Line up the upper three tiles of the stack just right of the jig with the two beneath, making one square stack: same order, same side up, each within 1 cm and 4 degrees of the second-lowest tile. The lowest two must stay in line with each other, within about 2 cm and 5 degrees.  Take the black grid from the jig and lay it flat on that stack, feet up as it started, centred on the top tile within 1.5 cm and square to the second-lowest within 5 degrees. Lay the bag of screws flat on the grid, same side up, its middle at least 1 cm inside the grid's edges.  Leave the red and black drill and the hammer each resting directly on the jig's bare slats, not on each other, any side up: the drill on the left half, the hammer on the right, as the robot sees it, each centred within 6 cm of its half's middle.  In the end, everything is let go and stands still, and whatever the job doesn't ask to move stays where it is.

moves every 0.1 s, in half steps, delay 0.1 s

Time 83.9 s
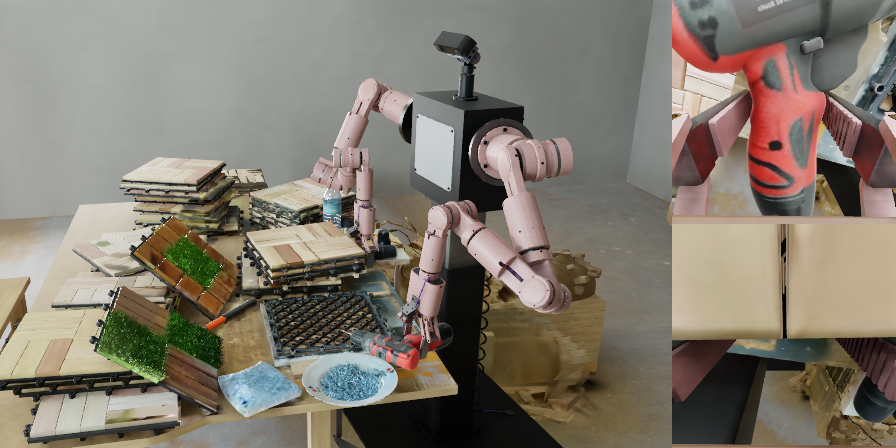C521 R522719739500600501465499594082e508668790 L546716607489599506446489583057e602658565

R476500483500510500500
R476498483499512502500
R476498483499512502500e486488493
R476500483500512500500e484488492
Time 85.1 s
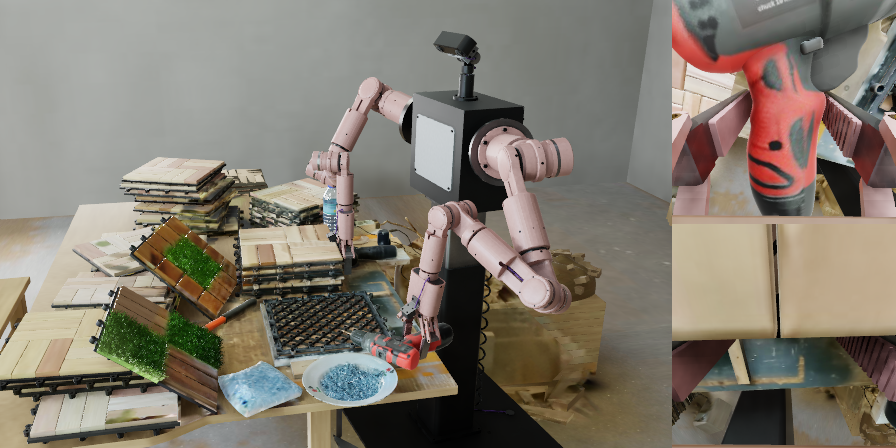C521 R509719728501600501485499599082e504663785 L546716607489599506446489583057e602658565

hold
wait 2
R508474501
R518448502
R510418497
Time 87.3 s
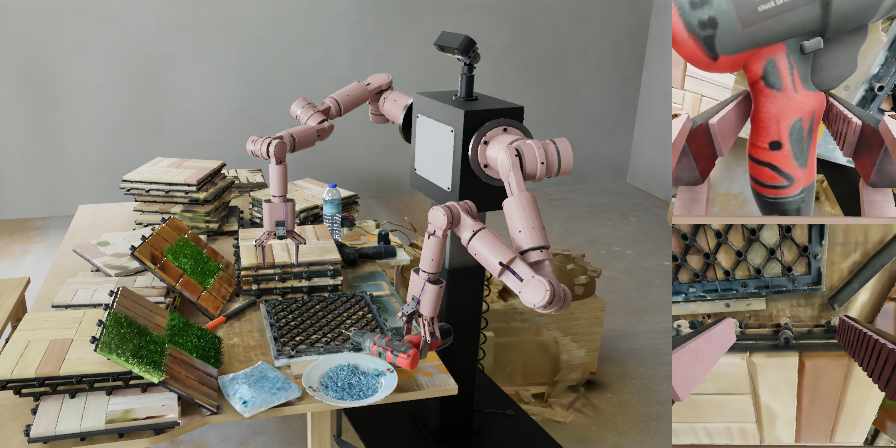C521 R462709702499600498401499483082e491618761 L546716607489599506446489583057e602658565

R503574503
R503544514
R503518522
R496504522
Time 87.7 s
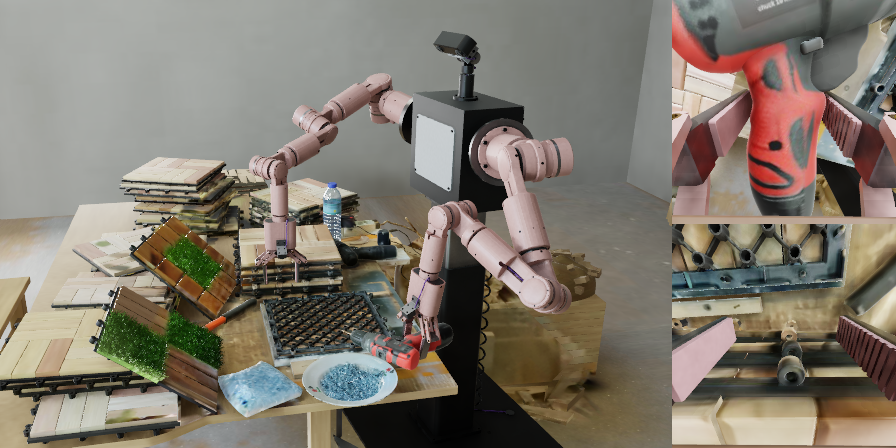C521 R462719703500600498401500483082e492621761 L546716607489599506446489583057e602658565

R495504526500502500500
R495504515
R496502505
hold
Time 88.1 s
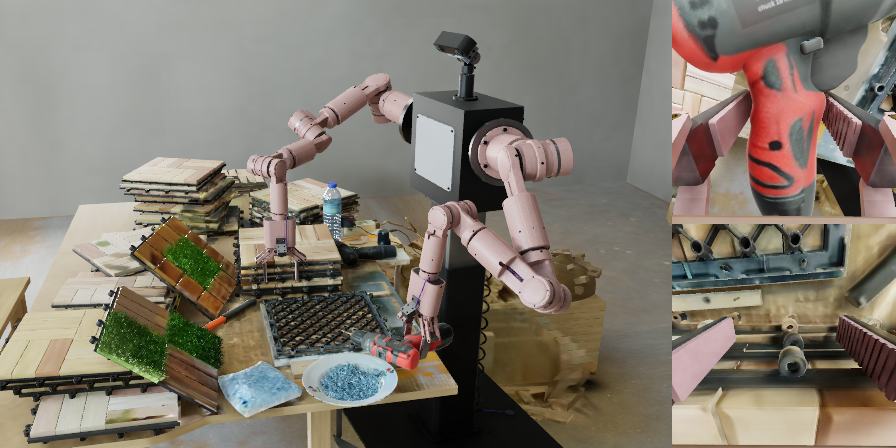C521 R462719705500600497401500484082e489628766 L546716607489599506446489583057e602658565

hold
hold
R502500505
R504500508500502500500
R503502510
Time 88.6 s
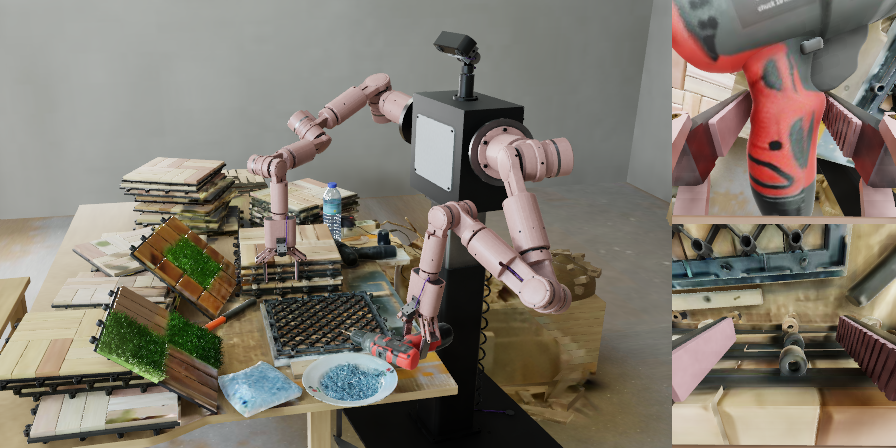C521 R463719706500600497401499484082e488629767 L546716607489599506446489583057e602658565

R503502510500504500500
R502502507
R501502504
hold
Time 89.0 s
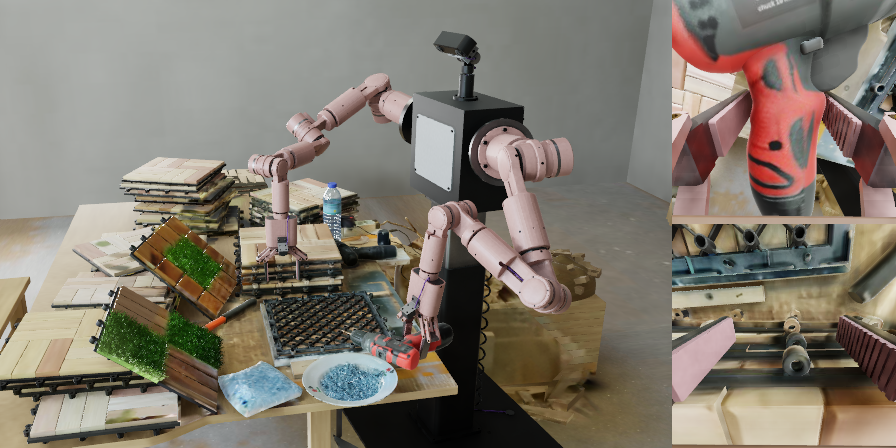C521 R463719707500600496401499484082e488629768 L546716607489599506446489583057e602658565

hold
R505488481
R509476458
R529470438490516505500
R553468426479530505500
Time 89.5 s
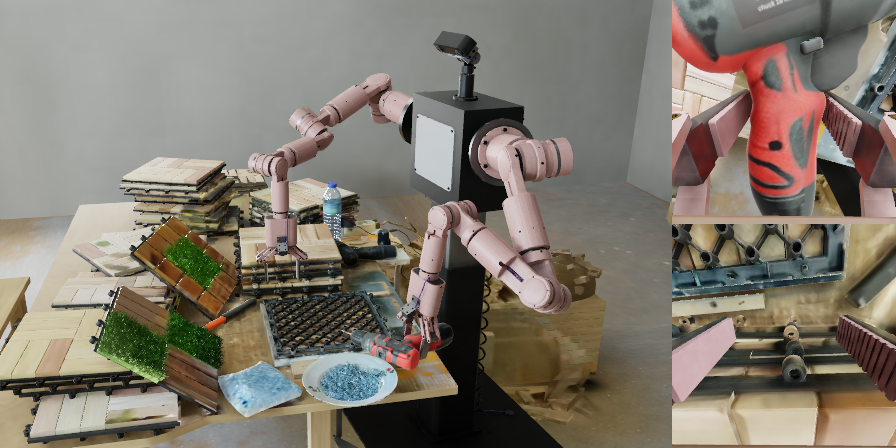C521 R466715699498600494400498492082e491627764 L546716607489599506446489583057e602658565

R562478423474534508467
R564480417471540509467
R567490416469540508476
R567498416469540508494
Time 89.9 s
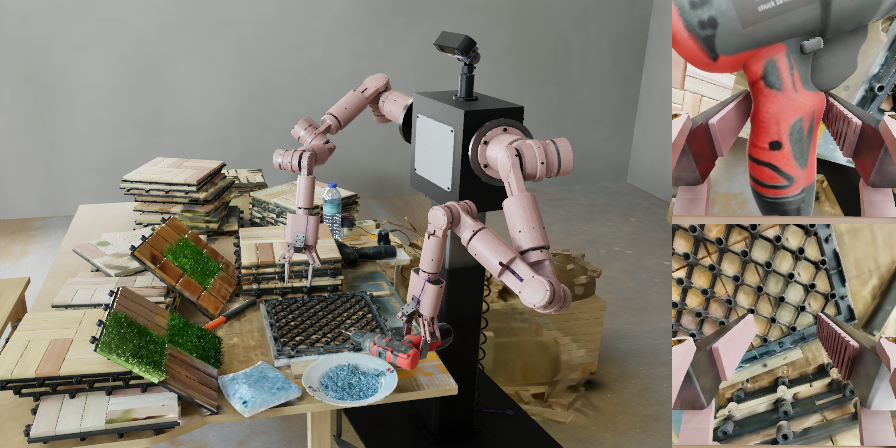C521 R479711682488596475403494524048e495636766 L546716607489599506446489583057e602658565

R568510418472538507500
R568516418472538507500
R556514435477530504500
R545512453483522505500
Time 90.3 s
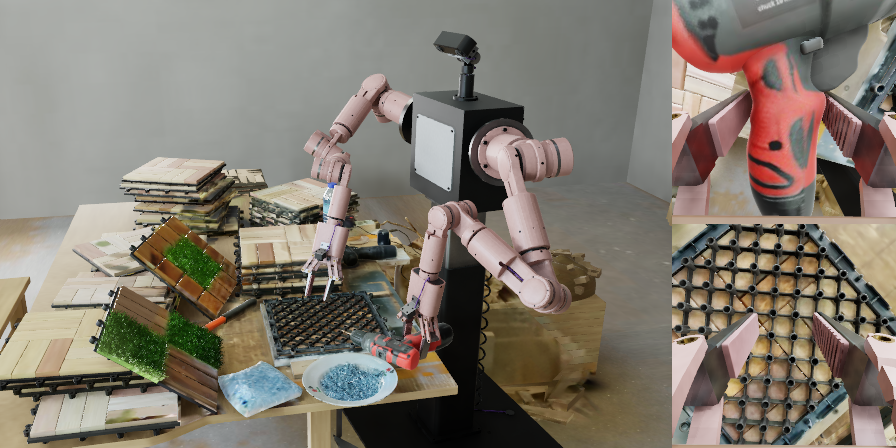C521 R492713665475589461414498550048e505642762 L546716607489599506446489583057e602658565

R522508476492512504500e535508487
R511502493
hold
hold
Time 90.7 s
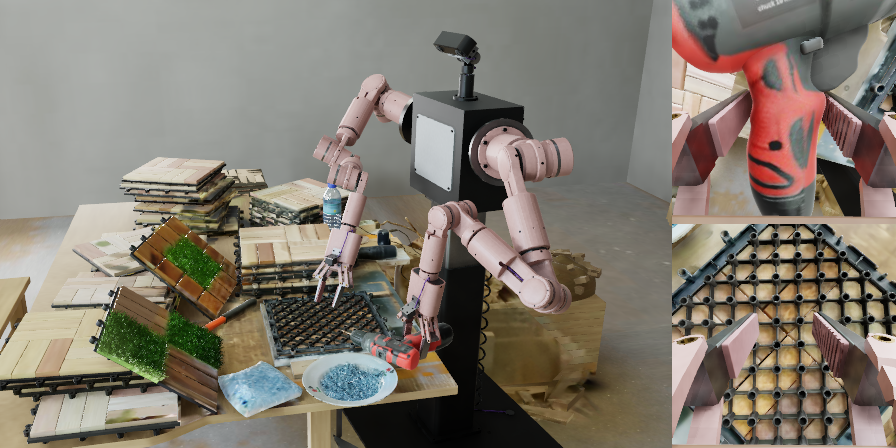C521 R495714662472587460417498555048e511644760 L546716607489599506446489583057e602658565

hold
R500520500
R497540501498498499500
R499540504
R497534503500498500500
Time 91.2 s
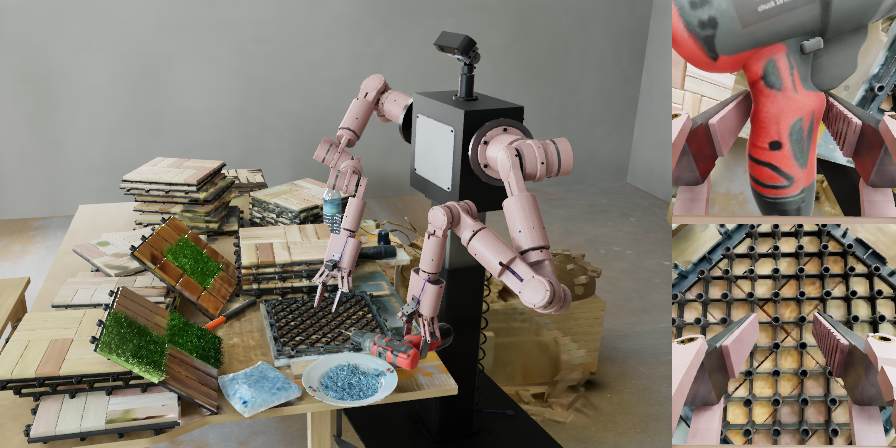C521 R494720662472587458416499555048e511645761 L546716607489599506446489583057e602658565

R499526502
R499522502
R500510500500500500460
R500502500500500500460
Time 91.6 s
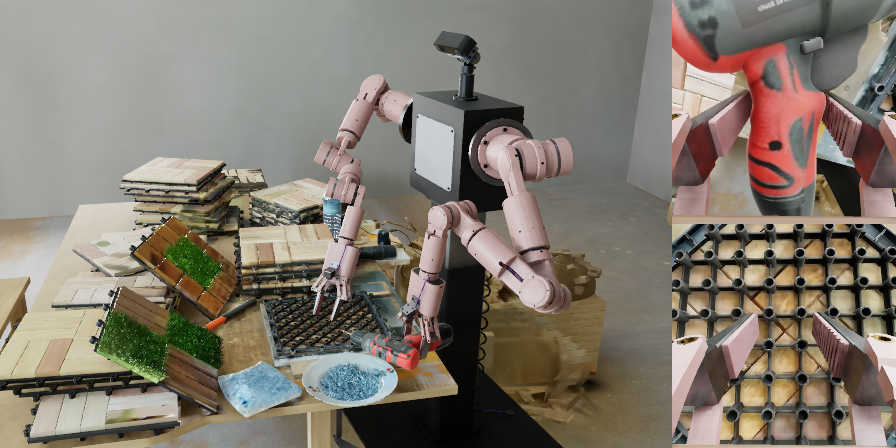C521 R494724663472587459416499554037e512646762 L546716607489599506446489583057e602658565

R500500500500500500463
R500500500500500500469
R500500500500500500469
R500500500500500500469
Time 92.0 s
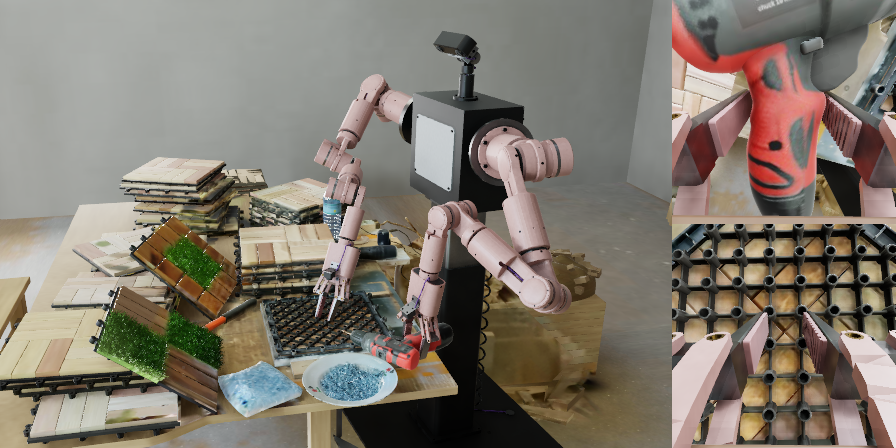C521 R494724662472586458416498554032e511646762 L546716607489599506446489583057e602658565

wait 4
R500482500
R500462500
R499436497
R498420499
R498406499
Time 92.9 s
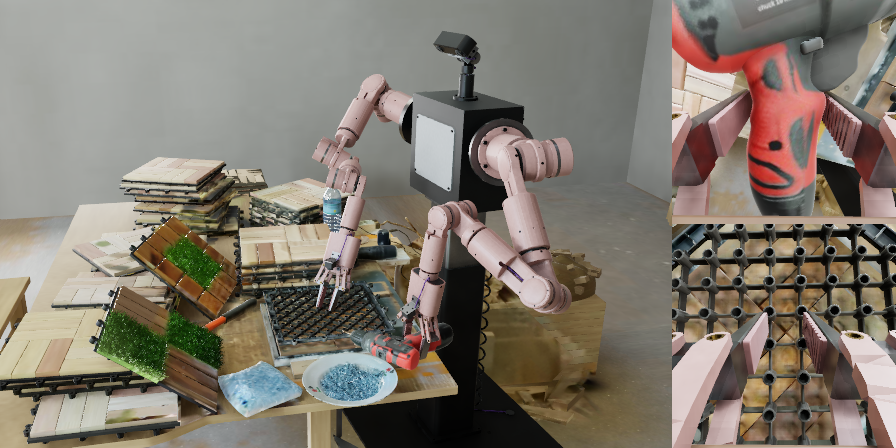C521 R495712663472587458415499553032e509644761 L546716607489599506446489583057e602658565

R497400501
R485414531
R474430559
R462466588500504500490
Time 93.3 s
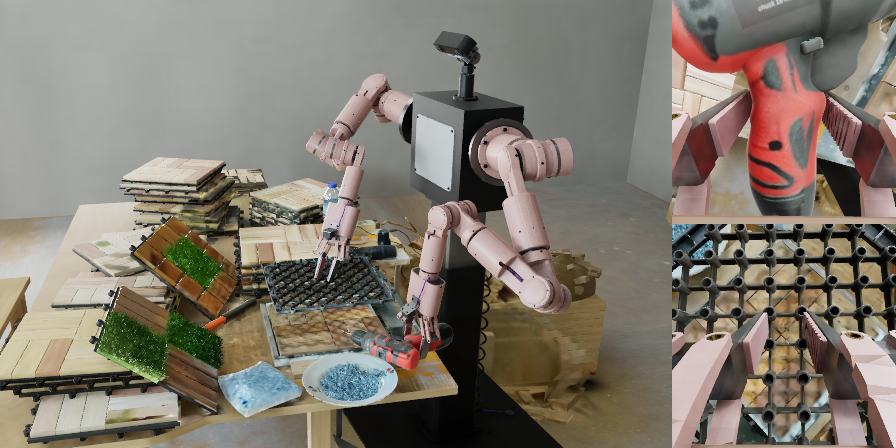C521 R492694669472587458415499553032e501642765 L546716607489599506446489583057e602658565

R458492604
R453504613500504500490 L481500517500496500490
R453504611 L464500536500492500490
R455504611501504503490e461536590 L443496556499492502490
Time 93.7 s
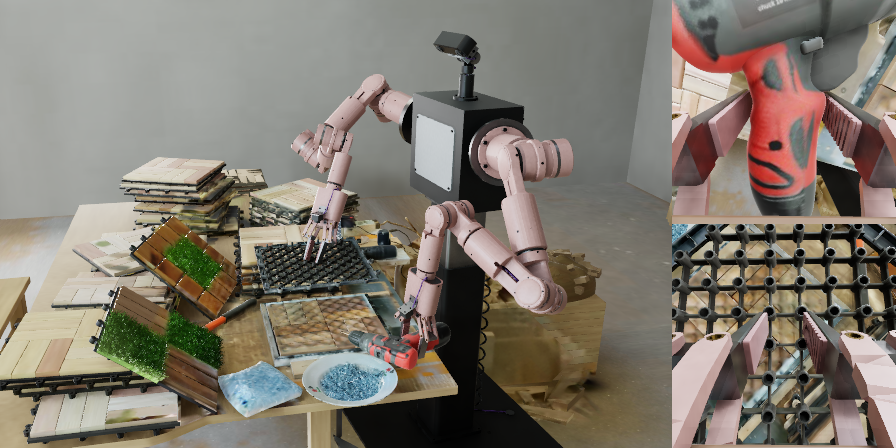C521 R484693692472587459417499555032e489648781 L543716610489599505443490582057e596660569

R455504613e468532593 L431496566499490502490
R457504612 L422496574501488503490e408524577
R455504613500504500490 L421496576502488501490e413518581
R454504615 L421494578502488501490
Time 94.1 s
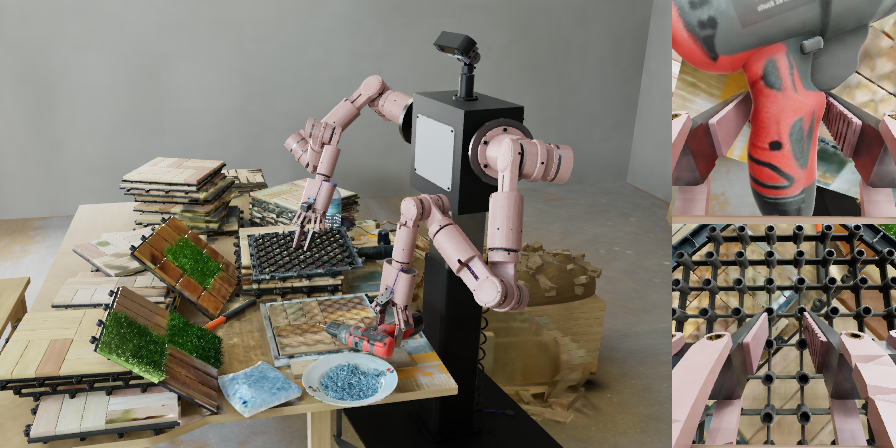C521 R475693715471586459418499557032e482652802 L528716624488599504436490576057e579664582

R454504615500504500490 L421496576499486502490
R456504610 L432500565499488502490
R458504604502504501490e495492613 L443502558502492501490
R466504581e502492588 L450512550
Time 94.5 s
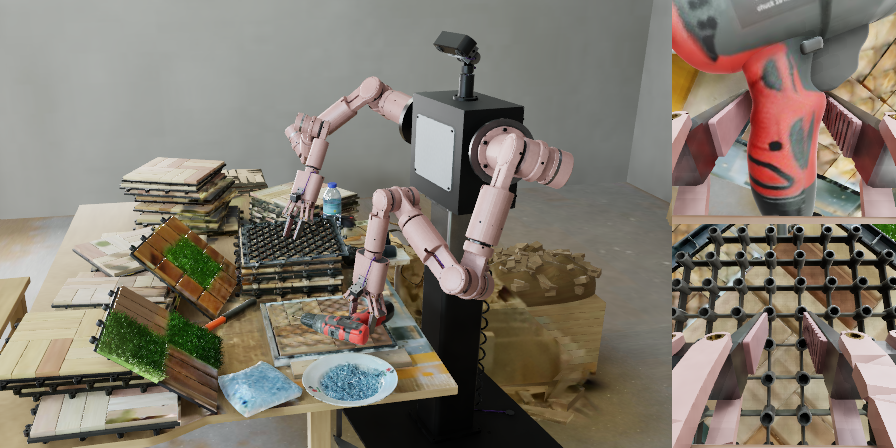C521 R466694739470587461419499559032e478651824 L514717638488599502430490570057e565664596

R476504559 L454518545
R486502531 L464518536
R496502511 L470516530
L483508517
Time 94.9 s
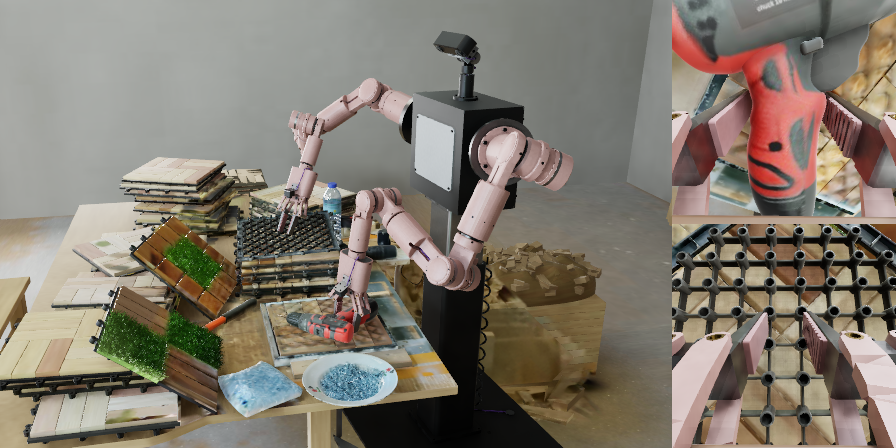C521 R463695747469587462420498560032e478649835 L506721646488599503429489570057e560663602

L494502504
hold
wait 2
R498514499 L500506500
R498528499500502500490 L502512501
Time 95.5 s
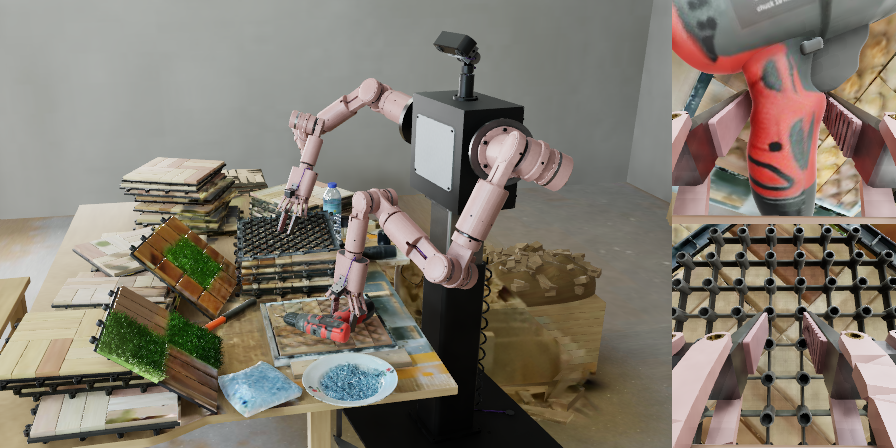C521 R463695746469587461420498559032e478650836 L505722647487599503429489570057e560663604

R499528502 L502516501
R501522503 L502516501501502498490
R500510500500500500516 L502508501500502500525
R500504500500500500516 L500502500500500500525
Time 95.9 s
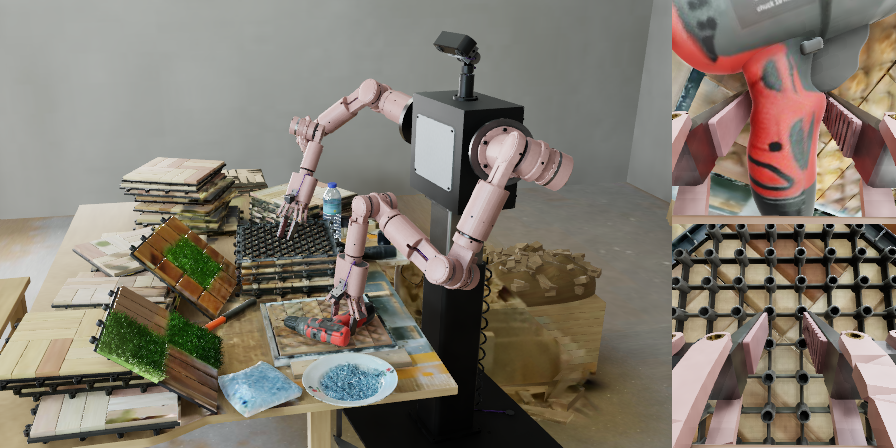C521 R463699746469586460420499560032e480652837 L505724647487599503430489570058e560663604

R500502500500500500514 L500500500500500500522
L500500500500500500506
hold
hold
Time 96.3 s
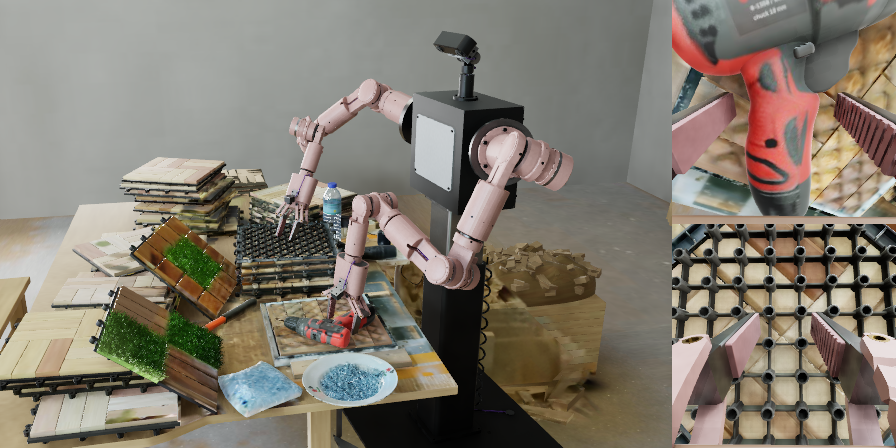C521 R463700746469587461420499560046e480651835 L505724647487599504430488570080e559663604

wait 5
R499474497 L504470499
R498448495 L509442499
R483454460500500513500 L503422499
R470470425499498525500 L499414496
R467478397498496529488 L456440475494510506500
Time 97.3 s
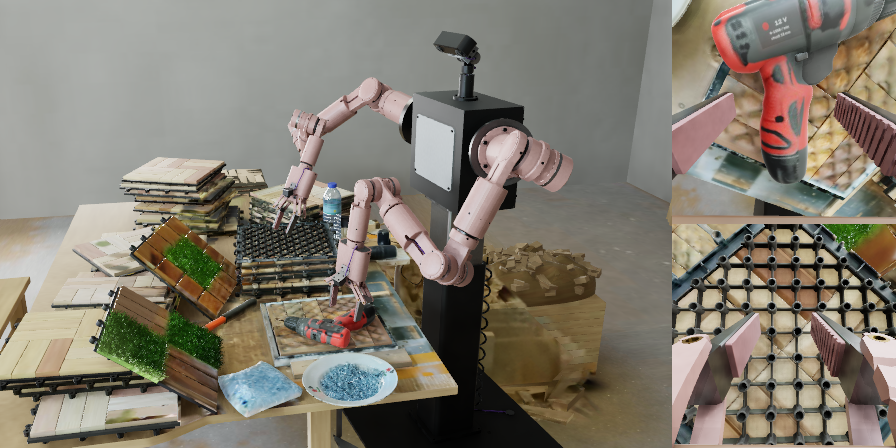C521 R459692738461583461421491560046e478651825 L507709646488599503430489570080e556658603

R463484386498496533488 L415470458487518512500
R463488380499496532492 L397490443484520515460
R463492380499498525500 L390498441484522515460
R460502381500498513500 L388506438484520515460
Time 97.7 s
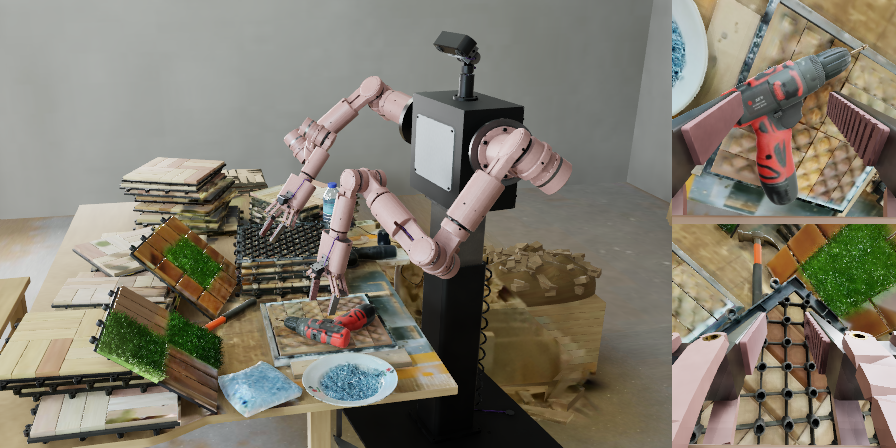C521 R449689714444572460424473559034e482653805 L486706637477597496443490582052e549650600

R462510382e530494407 L388512438484520515479
R460518388e533490410 L393524438484520515464
R464526389 L395530438484520513469
R468544418 L406538442485518512482
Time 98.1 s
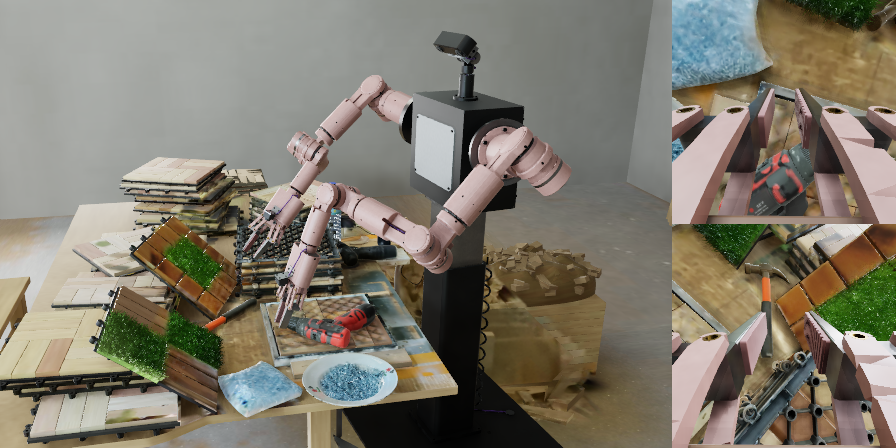C521 R440693690443572460424472558034e487651787 L462711624465593490458494591000e546644599

R474562444 L413542447487518512500e491494518
R476576466 L436536460490514509500e493498519
R482582479 L455526473494508506500
R484572490 L477512487497504503500
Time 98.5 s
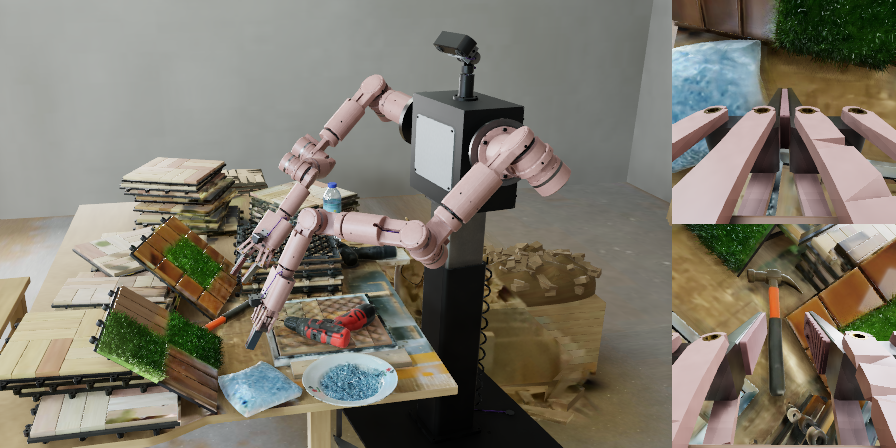C521 R434708681443571460424472558034e492650779 L447719615457589487468499595000e544643601

R488556491 L495502496
R495528496
R500508500
hold
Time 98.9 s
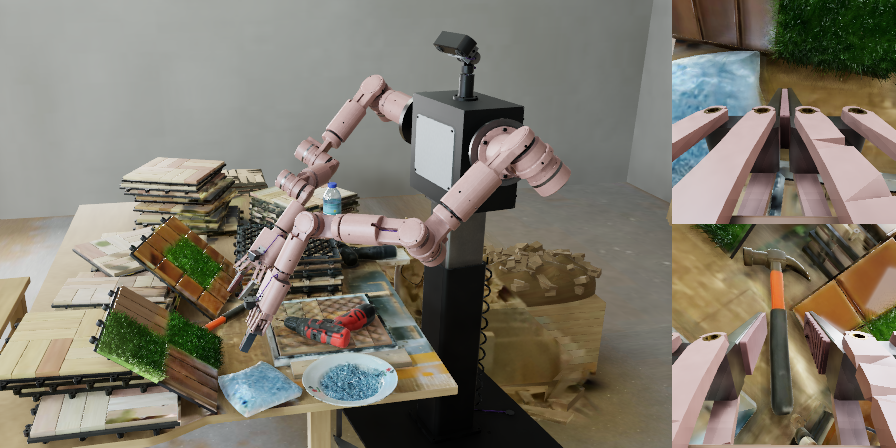C521 R433715680443572460424472558034e495650776 L447719614457589487468499595000e544642602

hold
hold
R491520490 L501526503
R483540481 L503550503
R485544482 L504548501
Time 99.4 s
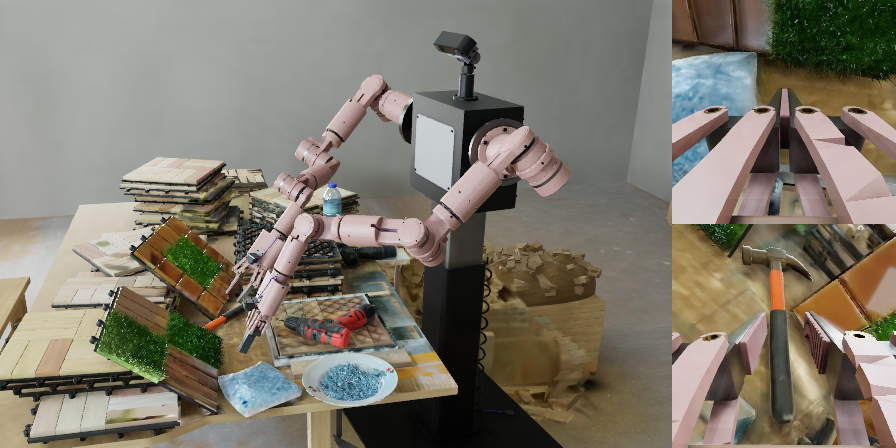C521 R431719678443572460424472558034e496648773 L446723614456589487469499595000e544643603

R485540484 L502538501
R488530487 L505524491
R495520490 L509514482
R496518494 L510506474
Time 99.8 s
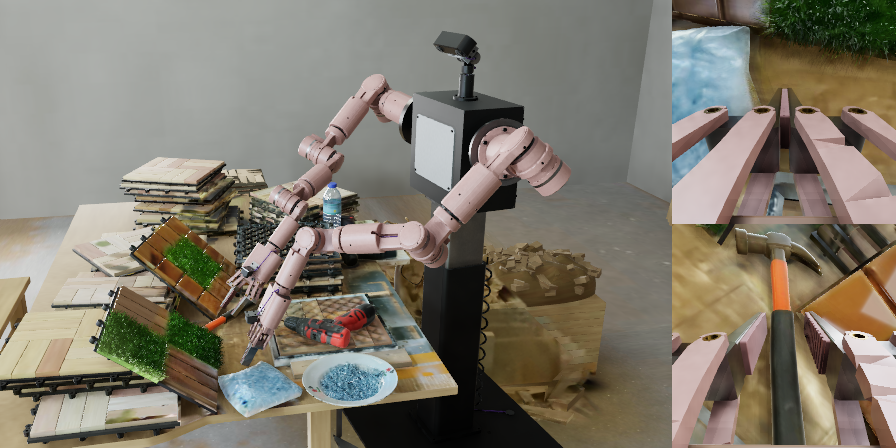C521 R428726675443572460424472558034e499642765 L447729613457589487469499595000e545645603

R496518494 L509502469
R501512496500502500466 L509500469
R503508499499504497466 L509502469
R503502499500502500475 L510502467
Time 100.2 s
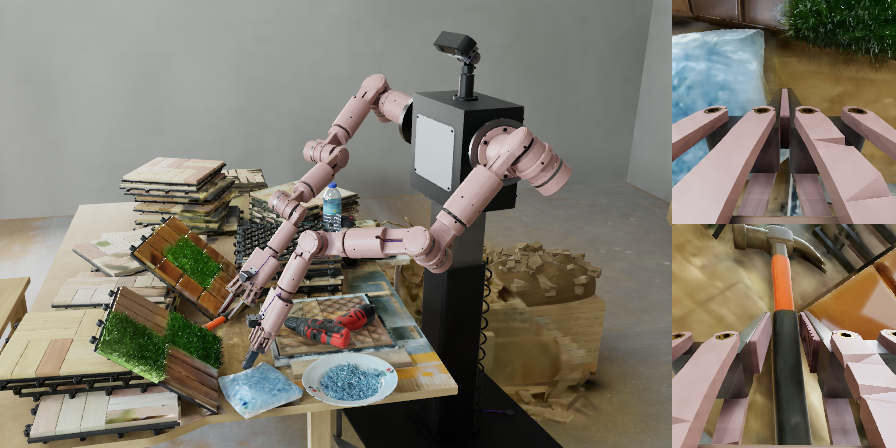C521 R427728675443571460424472558026e502639760 L449729608456589488469498595000e547646598

R500502500500502500475 L510502467
R501502498500500500475 L510502467
L511500470
R503484499 L507500481
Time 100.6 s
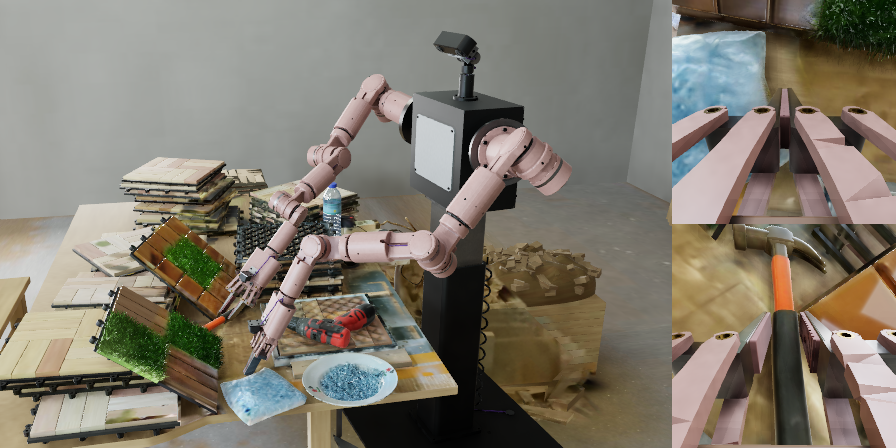C521 R427728674442571460424471559026e503641761 L450729602456589488469498595000e549646595

R503468497 L503502492
R504456495
R507454492
R509448493
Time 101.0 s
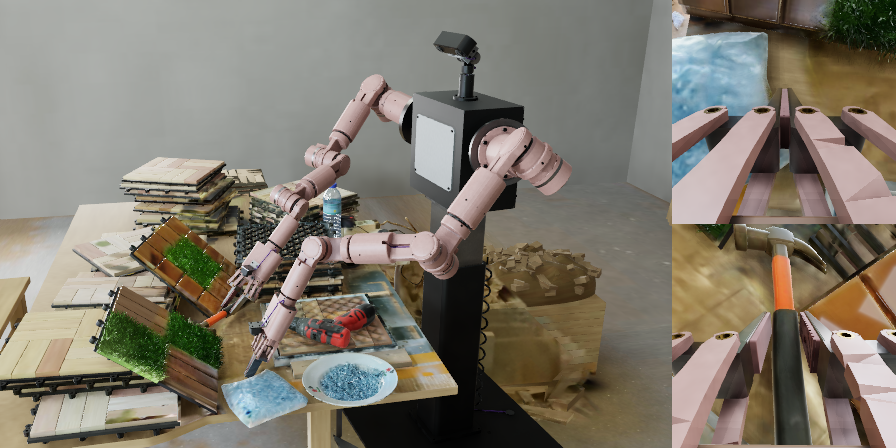C521 R429721674443572461424471558026e503646765 L451729601456589487469498595000e550647593

R514442492
R511450493
R508460495
R505480498
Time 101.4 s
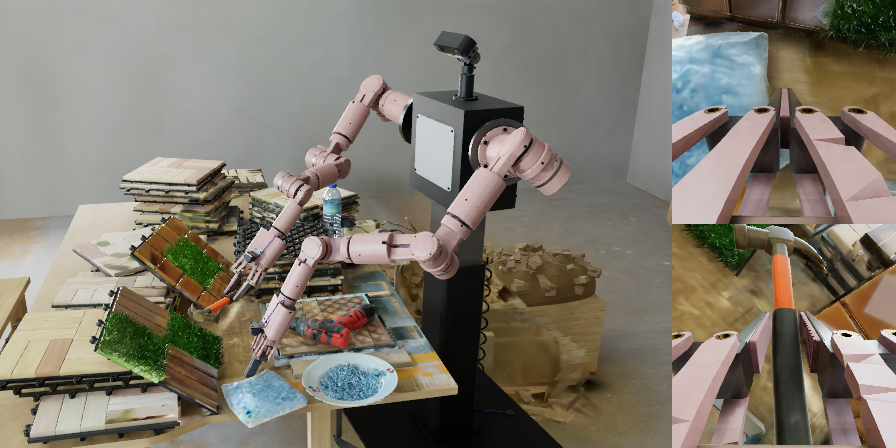C521 R432711673443572461424471558026e503648766 L451729601456589487469498595000e550647593

R501492498
hold
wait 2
R523488500498502499490 L498490516
R548474503498506499490 L495480532
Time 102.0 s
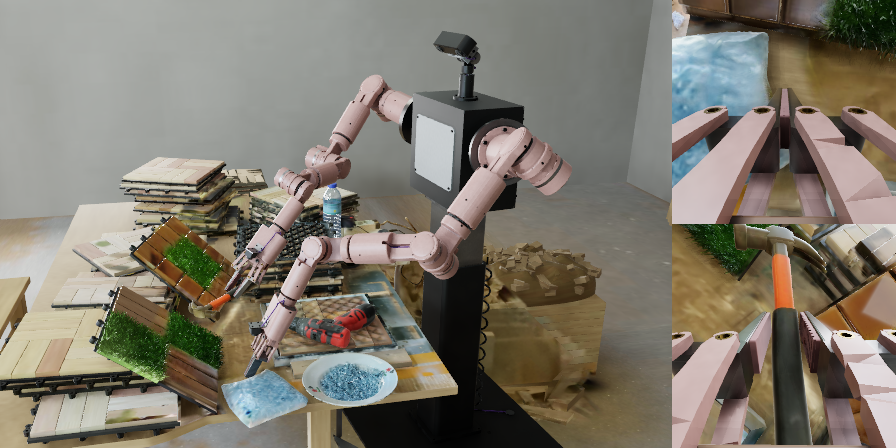C521 R433710674442572461425472559026e505650767 L451729601457589487469499595000e550646593

R572472507500506500490 L498448518
R585470507500506500490 L504420499
R595480513500506500490 L511420474512494509500
R602488518500506500490 L519430460523488513500
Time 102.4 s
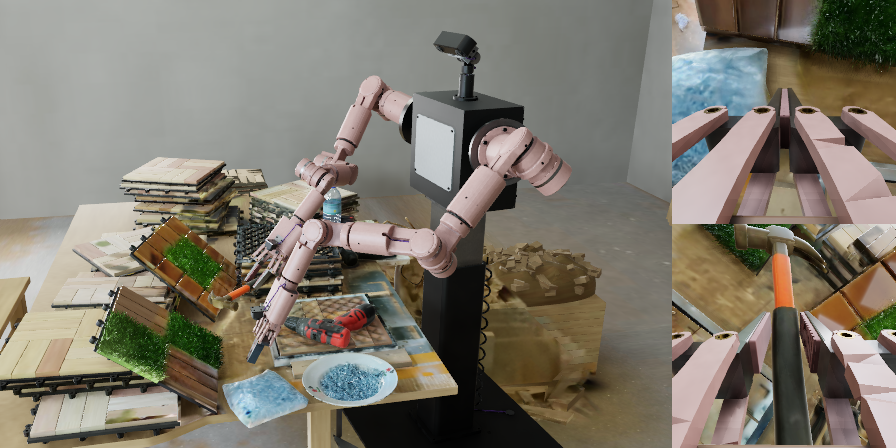C521 R450704676440572464428471563026e512655768 L452714603454588490468494595000e553645588

R605496521498506499490 L529462438537478516540
R608496520498508499490 L528482434552470521540
R606500524500508500490 L537500422556466521540
R607500522500506500490 L538502420556468522540
